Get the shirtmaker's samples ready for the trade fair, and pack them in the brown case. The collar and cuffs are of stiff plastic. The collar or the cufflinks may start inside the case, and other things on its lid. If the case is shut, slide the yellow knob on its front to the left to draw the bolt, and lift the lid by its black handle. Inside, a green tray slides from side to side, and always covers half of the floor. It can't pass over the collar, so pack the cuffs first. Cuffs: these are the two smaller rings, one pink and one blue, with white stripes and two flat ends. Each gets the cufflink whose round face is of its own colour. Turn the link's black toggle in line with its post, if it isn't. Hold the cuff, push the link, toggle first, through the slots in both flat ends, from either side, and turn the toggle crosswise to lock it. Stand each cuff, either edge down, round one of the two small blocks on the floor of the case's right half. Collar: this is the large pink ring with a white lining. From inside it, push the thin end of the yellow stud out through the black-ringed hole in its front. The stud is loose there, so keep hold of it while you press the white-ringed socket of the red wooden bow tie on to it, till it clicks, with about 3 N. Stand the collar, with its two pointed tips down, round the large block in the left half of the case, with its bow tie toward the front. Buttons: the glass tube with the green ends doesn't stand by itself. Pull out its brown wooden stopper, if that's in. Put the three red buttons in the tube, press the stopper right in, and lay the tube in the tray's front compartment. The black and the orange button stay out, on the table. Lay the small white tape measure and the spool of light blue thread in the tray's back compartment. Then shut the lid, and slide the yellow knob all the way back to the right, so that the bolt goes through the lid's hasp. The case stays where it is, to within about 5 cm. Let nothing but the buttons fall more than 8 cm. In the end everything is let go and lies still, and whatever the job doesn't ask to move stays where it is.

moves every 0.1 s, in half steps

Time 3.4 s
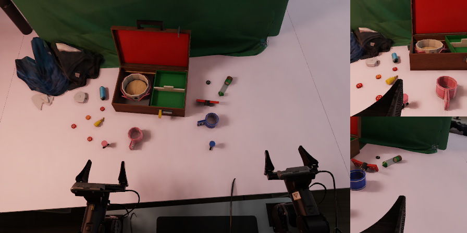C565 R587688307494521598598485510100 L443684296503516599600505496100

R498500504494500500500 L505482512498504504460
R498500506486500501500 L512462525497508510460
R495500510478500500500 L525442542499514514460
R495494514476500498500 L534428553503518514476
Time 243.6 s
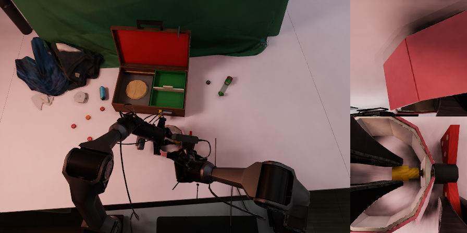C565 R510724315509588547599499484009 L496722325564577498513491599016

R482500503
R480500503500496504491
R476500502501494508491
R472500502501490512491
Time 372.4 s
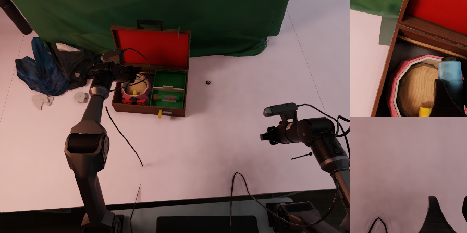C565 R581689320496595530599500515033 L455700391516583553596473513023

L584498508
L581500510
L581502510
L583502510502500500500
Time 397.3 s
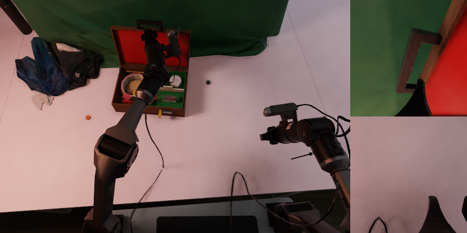C565 R581689320496595530599500515033 L476664407485534593520593469058

L468436522523520540500
L473444518520516534500
L479452514516512527500
L485468509509506517500
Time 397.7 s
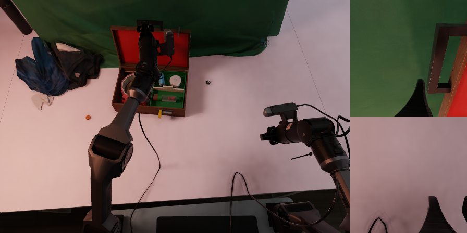C565 R581689320496595530599500515033 L473657410489523597500597477058

L490480503505502508500
L494486502
L494486500
L494486500
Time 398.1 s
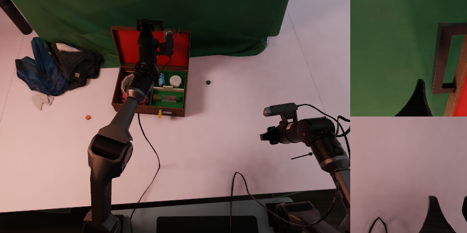C565 R581689320496595530599500515033 L473656410489522597497597477058

L494488500
L492488499
L494488500
L494488500
L494488500
L494488500
L492488499
L494488500
L494488500
L494488500
L492488499
L494488500
L494488500
L494490500
L494490500
L494490500
L494490500
L494490500
L494490500
L494490500
L496494500
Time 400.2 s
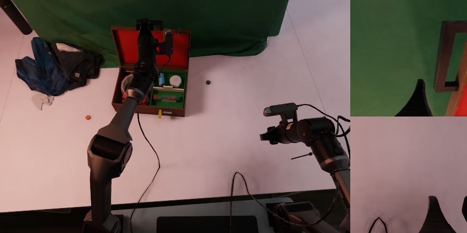C565 R581689320496595530599500515033 L472655410489522597497598478058

L498496500
hold
hold
L500498500500500500494
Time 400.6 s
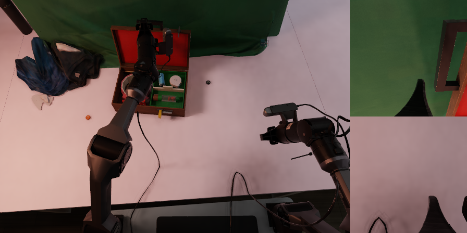C565 R581689320496595530599500515033 L472655410489521597498598478056

L500498500500500500494
L500498500500500500488
L500498500500500500488
L500498500500500500488
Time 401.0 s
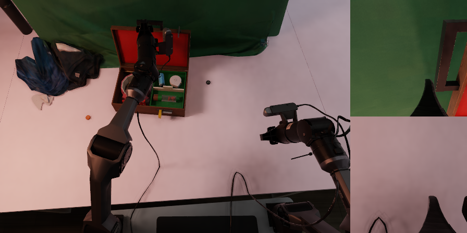C565 R581689320496595530599500515033 L472655410489521597498598478041

L500498500500500500488
L500498500500500500491
hold
hold
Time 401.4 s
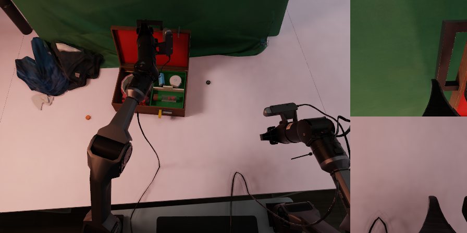C565 R581689320496595530599500515033 L472655410489522597497598478030

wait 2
L497498512
L494500524
L492504533
L491518535
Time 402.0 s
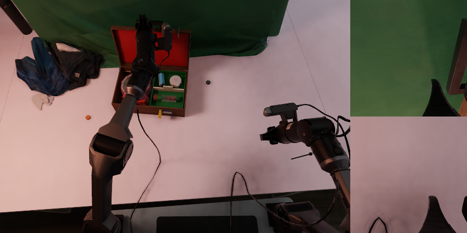C565 R581689320496595530599500515033 L471652413490519598498598480030

L494524532
L494524526
L495522516
L495520516
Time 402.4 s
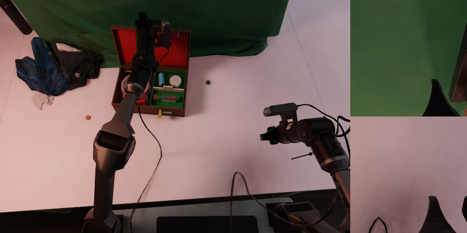C565 R581689320496595530599500515033 L471653417490520597498598480030

L495520518
L493520520
L492522522
L493522516
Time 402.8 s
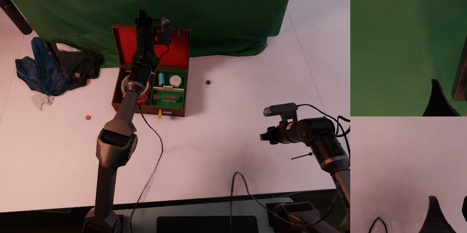C565 R581689320496595530599500515033 L471653419490520598498598480030

L493522510
L494522506
L496522506
L496522506
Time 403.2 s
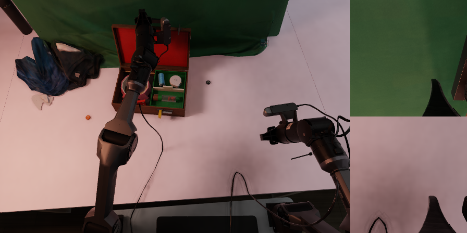C565 R581689320496595530599500515033 L471653420490520597498598480030

L496520504
L496520504
L498520504
L498520504
L498520504
L498520504
L498520504
L498520504
L498518504
L498518504
L498516504
L498516504
L498518504
L498518496
L499518490
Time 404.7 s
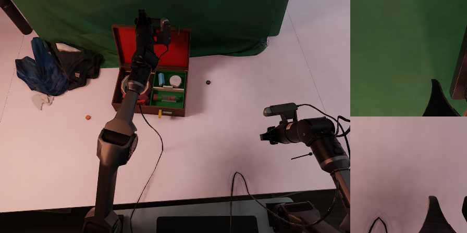C565 R581689320496595530599500515032 L470655420489522597498598478030

L503516488
L507500484
L509482481506502498500
L510482479506502498500
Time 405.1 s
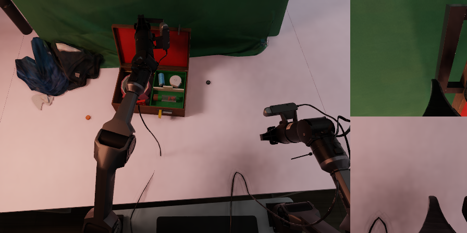C565 R581689320496595530599500515032 L468659418487523596498597476030

L511482485504504498500
L515480489504504498500
L517478493504506498500
L517478493504504498500
